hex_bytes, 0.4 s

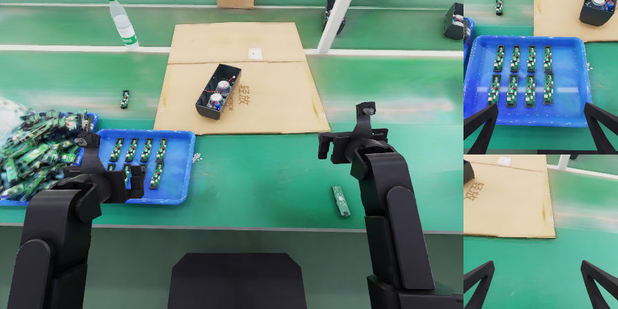R 282 436 308, 5 55 84, 99 -11 1, 99. L -255 433 201, -1 72 70, 100 1 1, 99. Base. Camera 597, 0 87 50, 100 0 0

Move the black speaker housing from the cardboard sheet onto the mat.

80080080080080080002680080080080080080001E8E77A1800
